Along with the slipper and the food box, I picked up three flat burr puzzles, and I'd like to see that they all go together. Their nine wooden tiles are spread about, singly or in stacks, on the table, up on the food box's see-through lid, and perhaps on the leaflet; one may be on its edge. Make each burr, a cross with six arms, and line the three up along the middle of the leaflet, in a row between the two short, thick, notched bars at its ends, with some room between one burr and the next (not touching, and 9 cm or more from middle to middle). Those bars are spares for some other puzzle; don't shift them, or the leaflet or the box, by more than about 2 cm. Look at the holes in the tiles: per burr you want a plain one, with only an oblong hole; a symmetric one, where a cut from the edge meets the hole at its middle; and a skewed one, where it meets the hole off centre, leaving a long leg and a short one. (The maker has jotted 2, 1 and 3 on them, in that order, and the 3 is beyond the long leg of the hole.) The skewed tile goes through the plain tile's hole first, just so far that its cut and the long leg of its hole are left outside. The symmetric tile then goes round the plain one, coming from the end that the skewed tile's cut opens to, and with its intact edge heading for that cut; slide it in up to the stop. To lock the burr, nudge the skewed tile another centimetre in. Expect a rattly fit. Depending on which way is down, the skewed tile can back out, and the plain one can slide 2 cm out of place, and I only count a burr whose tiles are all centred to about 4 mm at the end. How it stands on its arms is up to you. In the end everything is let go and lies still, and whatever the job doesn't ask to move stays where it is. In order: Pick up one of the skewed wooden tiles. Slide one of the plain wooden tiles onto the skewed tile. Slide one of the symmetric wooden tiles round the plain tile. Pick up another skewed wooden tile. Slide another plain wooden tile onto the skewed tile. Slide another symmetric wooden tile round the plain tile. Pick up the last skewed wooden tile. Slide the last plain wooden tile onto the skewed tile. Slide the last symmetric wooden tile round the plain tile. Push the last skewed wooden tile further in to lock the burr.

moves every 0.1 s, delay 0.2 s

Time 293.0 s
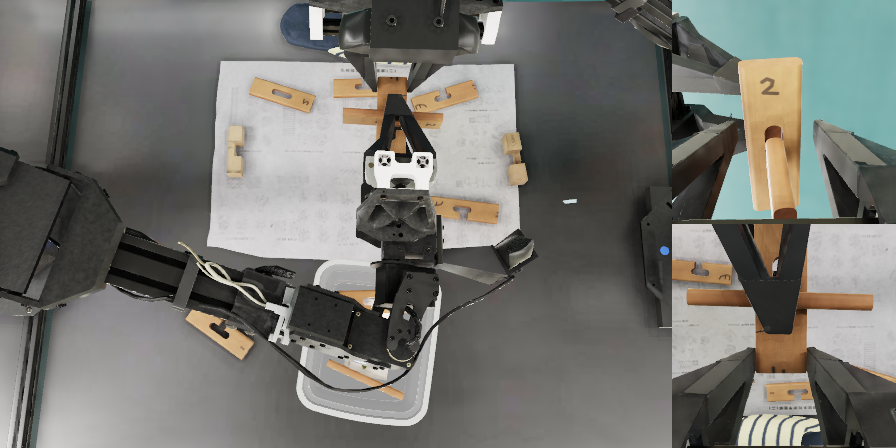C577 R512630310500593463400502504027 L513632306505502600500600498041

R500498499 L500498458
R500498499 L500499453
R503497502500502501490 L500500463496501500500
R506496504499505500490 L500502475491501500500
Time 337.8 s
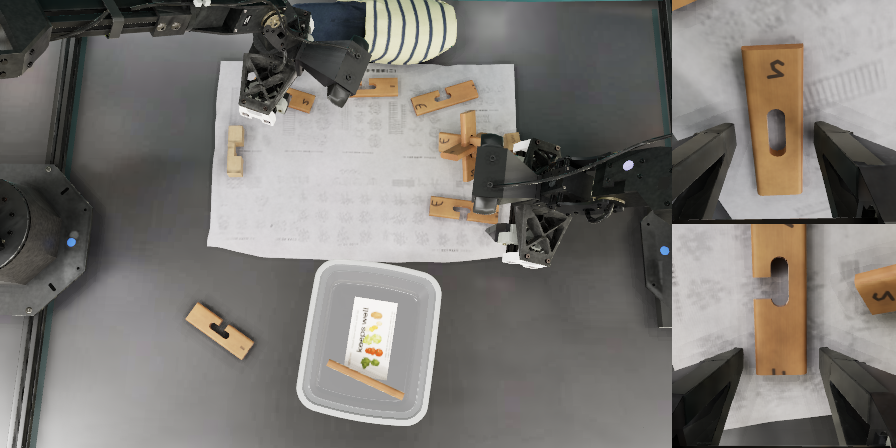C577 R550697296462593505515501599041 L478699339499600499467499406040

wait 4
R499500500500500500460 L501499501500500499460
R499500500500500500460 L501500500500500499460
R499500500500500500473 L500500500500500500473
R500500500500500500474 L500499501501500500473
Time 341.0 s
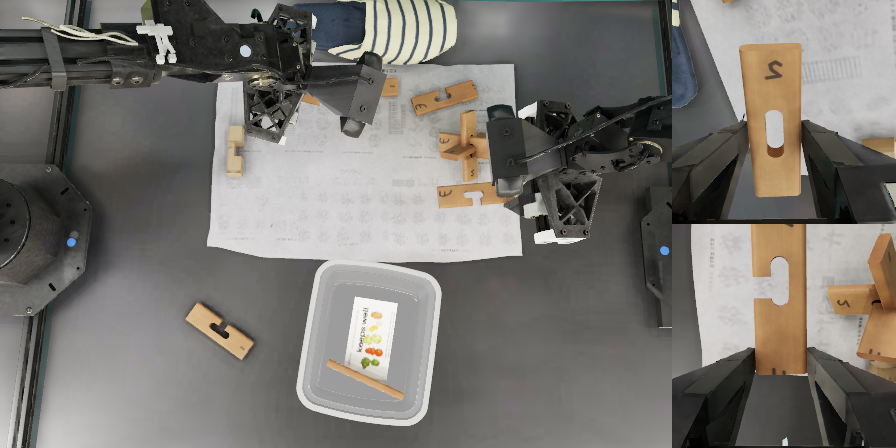C577 R550675298464593497492501600027 L483680333503594534474534409027

R484462515499487501490 L509479477516499498490
R483464517499487501490 L512477475516500498490
R481465518499485501490 L516474475517499496490
R482469517499486501490 L516476477516499497490
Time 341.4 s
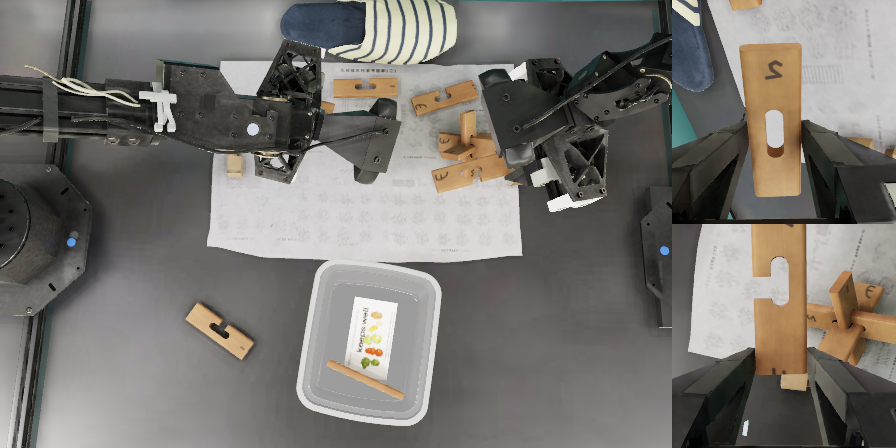C577 R546663303465593490474501597027 L486674324504586551476550417027

R481471518499486500490 L517479474516499497490
R479471519499485501490 L518479473517498498490
R480473518499487501490 L516481476516498498490
R480473518499486501490 L517481473517498498490
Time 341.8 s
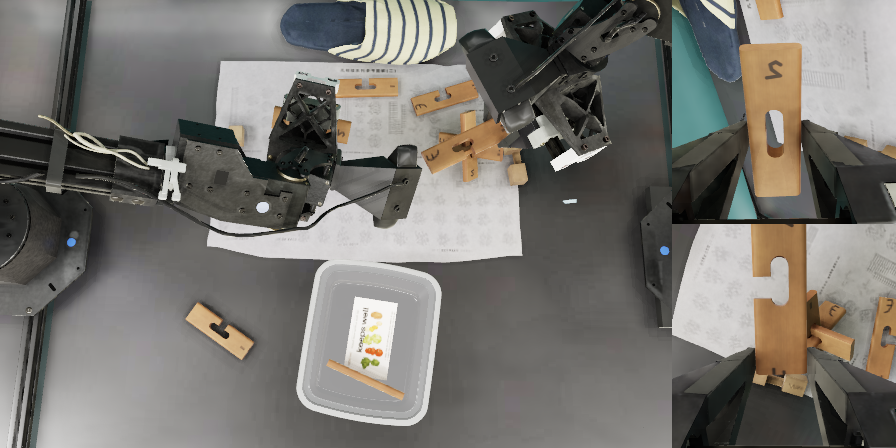C577 R541653309468593483456501590027 L492667315505575566480565427027

R478472520499484501490 L518480473518498497490
R480476517499486501490 L516481477516498497490
R479478517499485501490 L517480475517498496490
R477476518499483501490 L519479474520497496490
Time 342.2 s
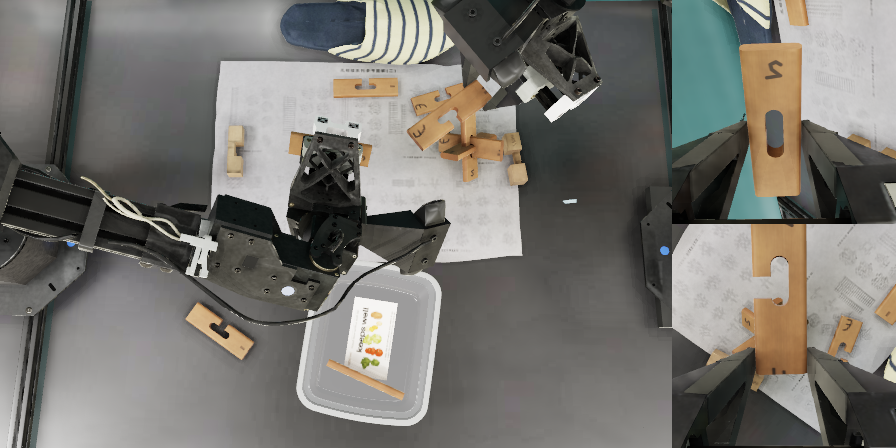C577 R534644317472593477439502579027 L498660304505560580483580442027

R482480513499487501490 L515482480516498497490
R481480512499485501490 L516481479517498497490
R478478513499481501490 L518479478520497495490
R477479511499479501490 L519477480523496494490
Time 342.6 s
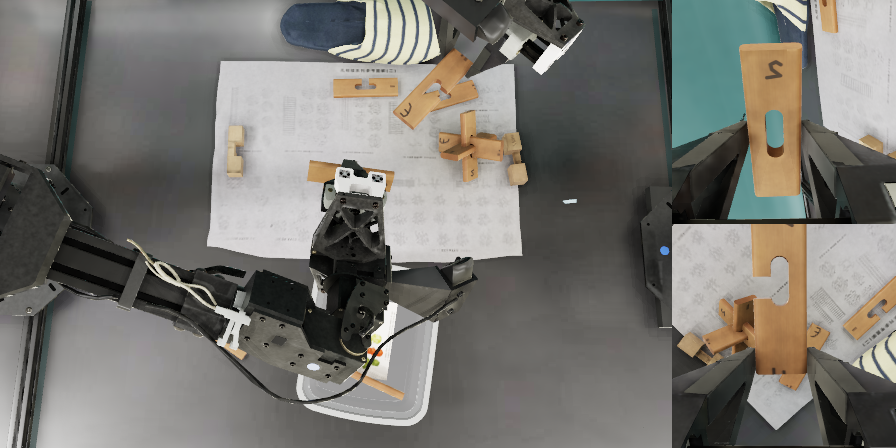C577 R529640322477593472426502568027 L503656297505545589485589456027

R478479508500478502490 L518477481524497495490
R480482501500478501490 L515477488525497494490
R481484495499477501490 L513478494525497494490
R484487486499479501490 L509480502522497495490
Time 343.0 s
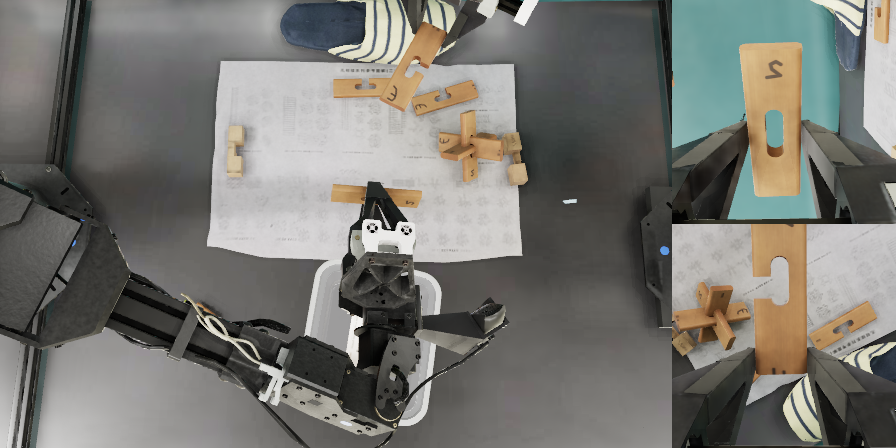C577 R522635327485593467412502547027 L509651291503521598490597479027

R488489482500482501490 L506483507519497495490
R491489481500485502490 L504485509515497496490
R493492484500488501490 L502487510512497496490
R496493487500491501490 L501488510509498496490
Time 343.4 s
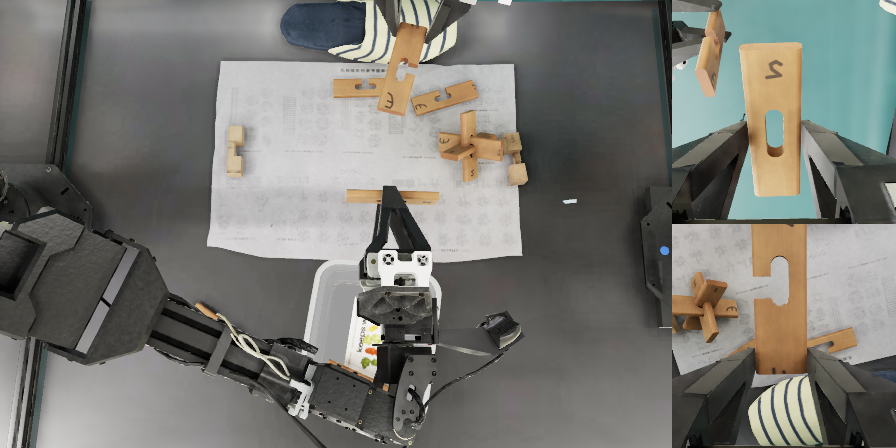C577 R517632324494593464403503524027 L513646291501496600494600504027

R497492487500493501490 L500490509508499497490
R497493487500493501490 L500489509508499496490
R497494487500493501490 L499491510508499497490
R498493488500494502490 L498493509507499498490
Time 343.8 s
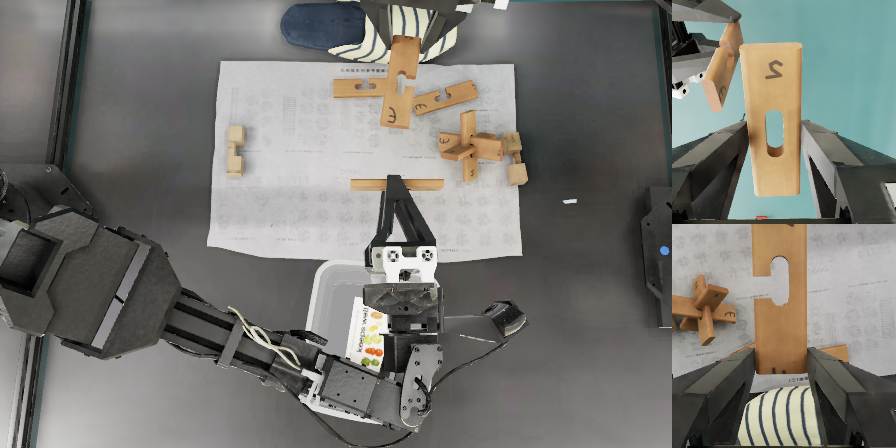C577 R516632321497593463401503517027 L514644293499489599496599511027

R498494491500496501490 L498494506505499498490
R499494493500497501490 L498496503504499498490
R499494494 L498495502503499498490
R499494495 L499495502503500498490
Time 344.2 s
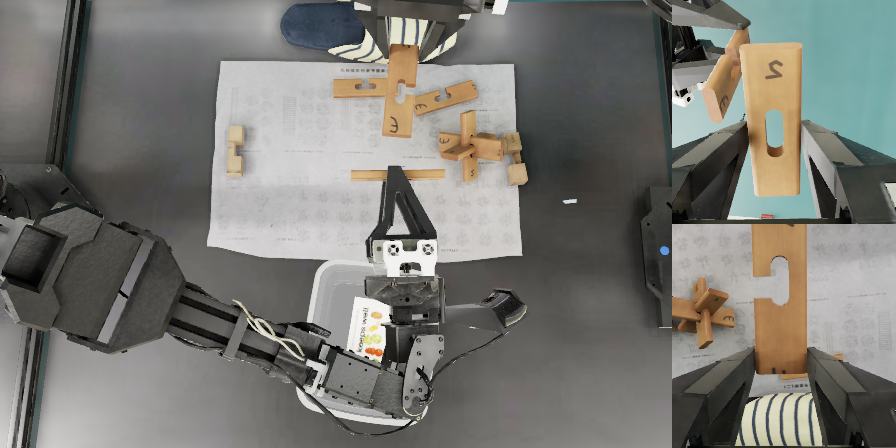C577 R515632319498593463401503512027 L514643295499484599497599516027

R499494494 L499494502
R499493495 L499495503
R499495495 L499496502
R499497497 L499497501
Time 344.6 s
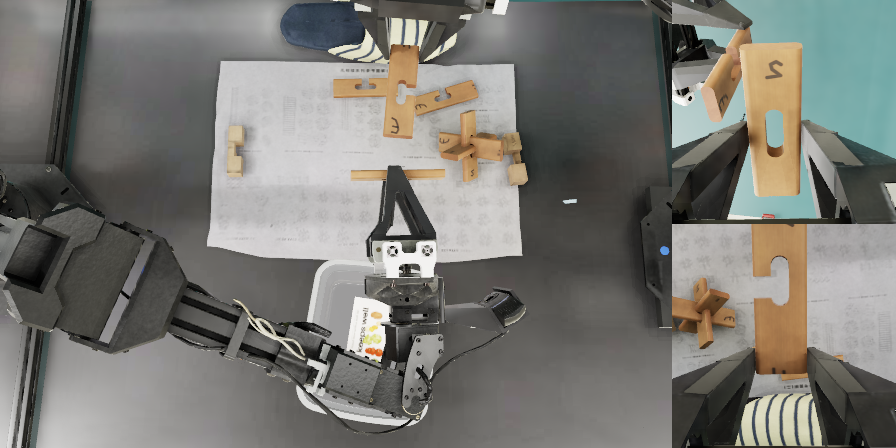C577 R515631319498593463401503511027 L514643295499482598498598518027

R500498499 L499497501
R500498499 L499497500
L499497500
L500497500
